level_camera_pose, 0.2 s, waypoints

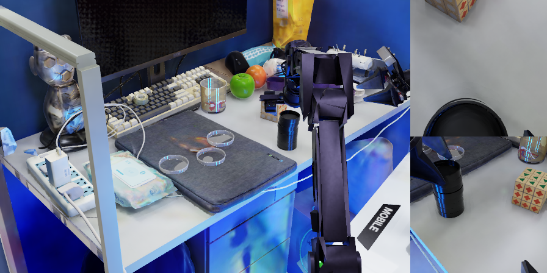R 421 588 1223, -95 32 1, 2 2 100, 72. L 221 625 1180, 2 82 57, 100 0 -3, 71. Camera 725, 0 51 86, 100 0 0
R605647556405532501502502600072 L555656545502582557600500497071

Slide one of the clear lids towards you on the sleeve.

L555656545502582557600500497072
